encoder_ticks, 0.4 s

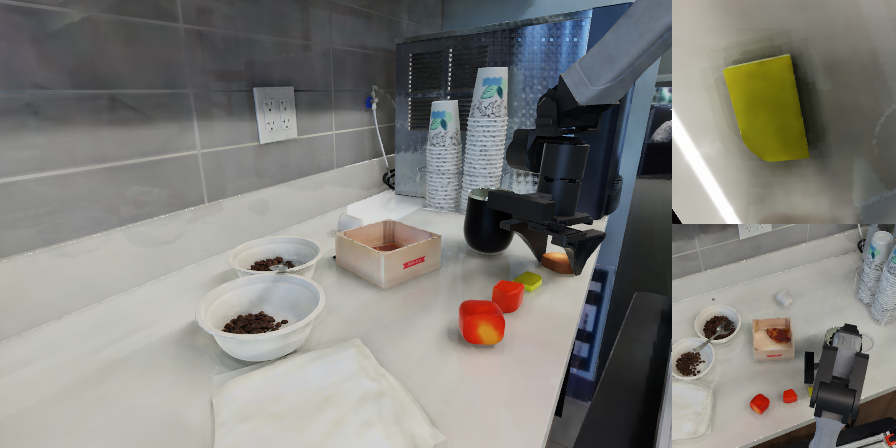R joints -32 102 59 -48 -4 -104, 238 -186 13, 3 7 -100, 95 -32 1, 59. Camera 103 481 280, 66 -68 -31, -72 -69 -4
1682,3205,2714,1505,2002,869,59

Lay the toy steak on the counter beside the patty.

1688,3122,2715,1501,2016,873,59
